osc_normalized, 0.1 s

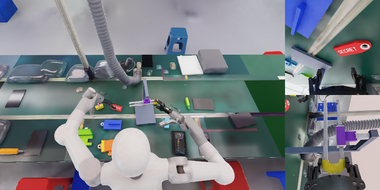R 466 -157 267, 65 76 -1, 1 1 100, 54. L 546 193 106, 5 -56 -83, 80 52 -30, 70. Camera -97 -16 1244, 55 -3 -84, -4 -100 2

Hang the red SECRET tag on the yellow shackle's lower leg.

[0.000, 0.000, 0.000, 0.000, 0.000, 0.000, 0.64, 0.021, -0.004, -0.036, 0.105, -0.034, -0.181, -1.00]
